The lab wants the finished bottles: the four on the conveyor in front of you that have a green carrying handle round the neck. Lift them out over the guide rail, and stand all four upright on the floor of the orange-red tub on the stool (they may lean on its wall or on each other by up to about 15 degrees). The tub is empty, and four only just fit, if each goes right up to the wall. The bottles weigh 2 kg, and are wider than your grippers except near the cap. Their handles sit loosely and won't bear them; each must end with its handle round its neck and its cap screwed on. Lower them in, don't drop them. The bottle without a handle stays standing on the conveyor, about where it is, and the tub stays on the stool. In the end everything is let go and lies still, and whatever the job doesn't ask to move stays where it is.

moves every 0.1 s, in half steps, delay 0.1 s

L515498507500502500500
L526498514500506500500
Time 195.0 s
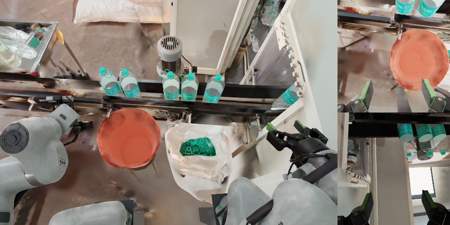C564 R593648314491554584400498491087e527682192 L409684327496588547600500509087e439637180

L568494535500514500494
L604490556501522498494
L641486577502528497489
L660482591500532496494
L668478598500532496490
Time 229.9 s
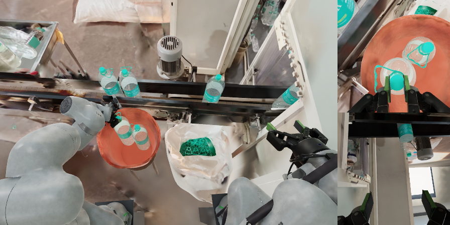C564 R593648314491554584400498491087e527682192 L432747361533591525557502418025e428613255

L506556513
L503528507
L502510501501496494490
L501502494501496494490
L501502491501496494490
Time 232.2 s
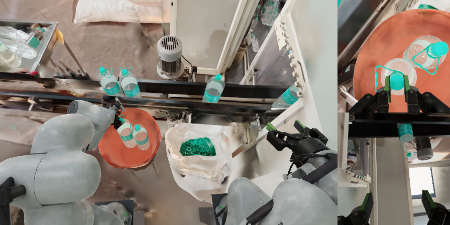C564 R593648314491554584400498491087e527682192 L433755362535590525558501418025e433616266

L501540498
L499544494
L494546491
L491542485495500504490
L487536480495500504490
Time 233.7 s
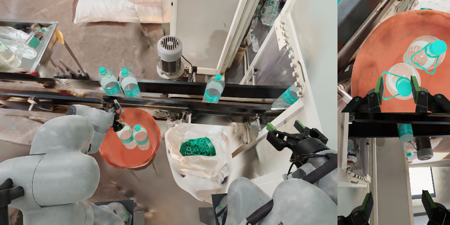C564 R593648314491554584400498491087e527682192 L433756360536589528558502419052e432616265

L491538480492502505500
L492530490494502506500
L495524497495500504500
L498514503
L500504507
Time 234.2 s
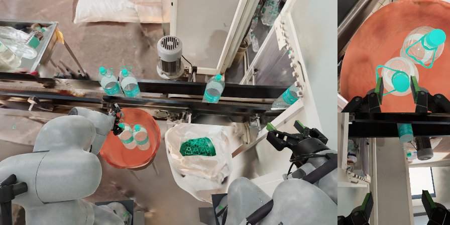C564 R593648314491554584400498491087e527682192 L431761356534591524558500418052e433616267

L503498511
L504474512
L504454509
L504410505
L504364500
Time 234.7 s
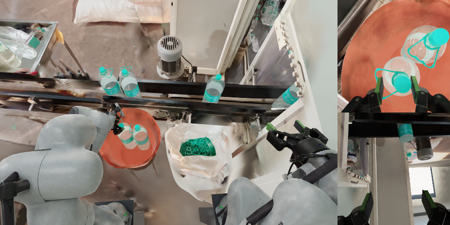C564 R593648314491554584400498491087e527682192 L431760358533592523557500418052e432616264

L504322500503498495500
L503298495505498492500
L493292496504486490506
L485296502500474493506
L474306519497460498514
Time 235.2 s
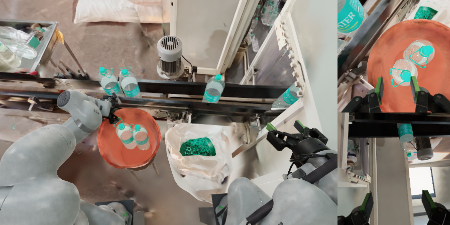C564 R593648314491554584400498491087e527682192 L430728363532591527561501421057e425612246

L468316536494450501509
L460324548493444503510
L454330554493442503500
L452346562493442503500
L449358567493442503500
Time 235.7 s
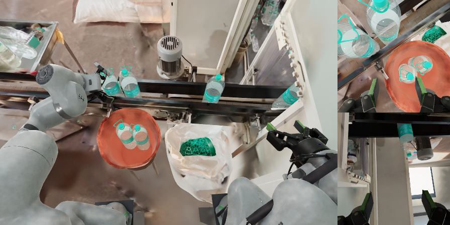C564 R593648314491554584400498491087e527682192 L426695374523591536584501445068e425612236

L447406585493446503500
L447452604493450503500
L448510624492456505500
L452550637492458505500
L457556622494466506500
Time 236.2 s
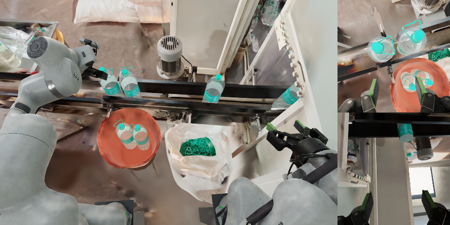C564 R593648314491554584400498491087e527682192 L420684392513590541596499472068e427612246

L463546600496474507500
L469522561497482505500
L474498531498488503500
L476484508500492504500
L479480496501494503500
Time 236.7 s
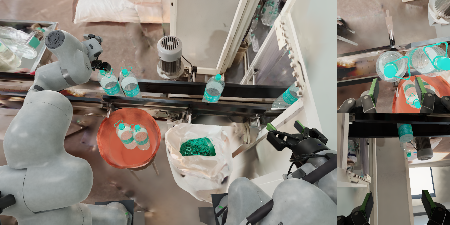C564 R593648314491554584400498491087e527682192 L418692405508591541598500481068e429615262

L481482493498494503500
L482486491498494503500
L485488490
L493492489
L497494489
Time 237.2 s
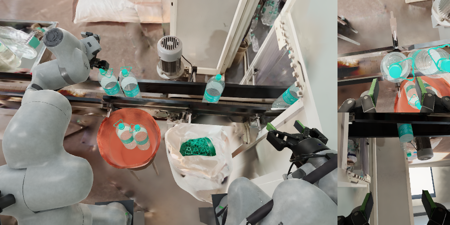C564 R593648314491554584400498491087e527682192 L415690405506591541599501483068e429615262

L502496489
L503498492
L500500496
hold
hold
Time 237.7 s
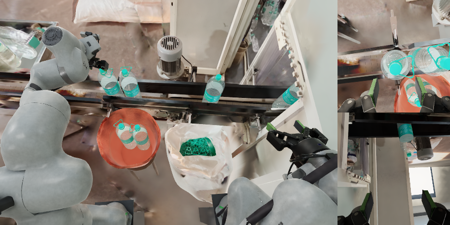C564 R593648314491554584400498491087e527682192 L415689404506591540599501483068e429615261

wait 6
L501512503
L502522508
L503544521
L505562534
L502566542
L503560544
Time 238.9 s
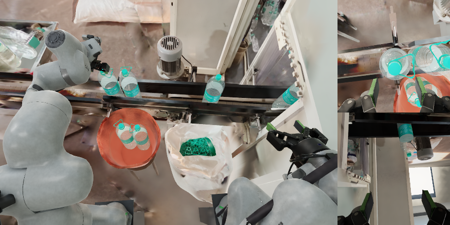C564 R593648314491554584400498491087e527682192 L415696405505592538599501483068e429615263

L503540537
L502520530505502496500
L503504525507502497500
L504498524507502497500
L504498524507502497460
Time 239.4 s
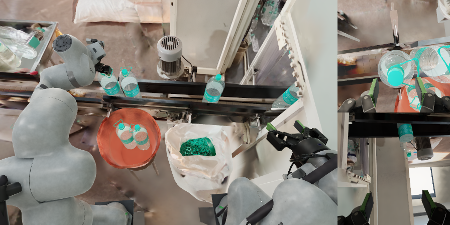C564 R593648314491554584400498491087e527682192 L415701407504592538599502484068e429616267

L505498522505502496460
L504500519505502496460
L502502515504502498460
L499502513501500498463
L502502508500500500471
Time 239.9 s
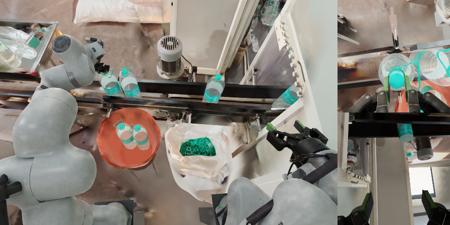C564 R593648314491554584400498491087e527682192 L415700408506591540599501483026e429617267

L505502508500500500473
L506504506500500500473
L504504505500500500473
L503504502
L502504501
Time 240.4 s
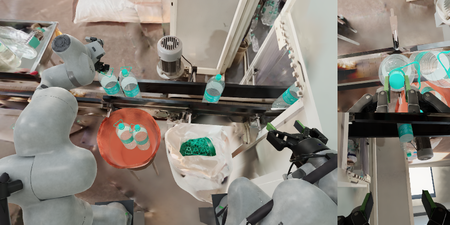C564 R593648314491554584400498491087e527682192 L415700409506591541599501483026e429617268

L503504499
L503504499
L501488506
L501472510
L500456514
L500440519
L499432513
L497422508
